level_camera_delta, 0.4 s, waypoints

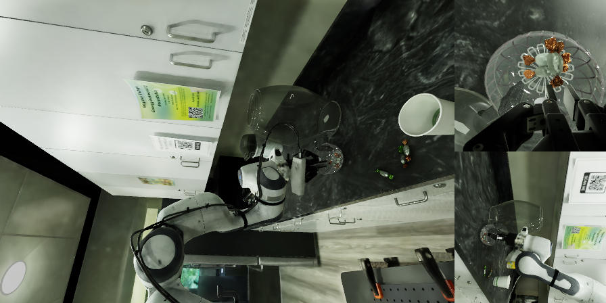R -687 494 424, 3 97 24, -75 18 -64, 18. Camera 552, -83 13 53, 16 99 0

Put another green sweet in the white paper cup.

R501499501502501499503
